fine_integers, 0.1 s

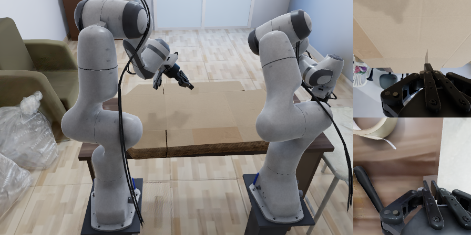R 439 -658 23, 2 1 -100, -1 -100 -1, 12. L 515 -25 182, 0 -71 -71, 100 0 -1, 1. Camera -691 105 895, 80 -4 -60, -5 -100 0
43873,-65800,2256,-31349,124,-344,1248,51485,-2475,18202,17598,17666,-7318,100

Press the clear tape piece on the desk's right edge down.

43952,-66299,1276,-31427,-13,80,1239,51485,-2476,18202,17608,17647,-7314,0
